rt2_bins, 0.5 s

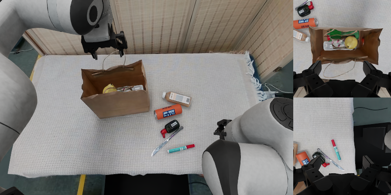R 329 -265 317, -1 0 -100, -100 4 1, 85. L 625 135 418, 1 1 -100, -19 98 1, 84. Camera 224 -29 908, 43 3 -90, 5 -100 -1

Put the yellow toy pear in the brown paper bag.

0 128 128 128 128 128 128 0 128 128 128 128 128 128 0
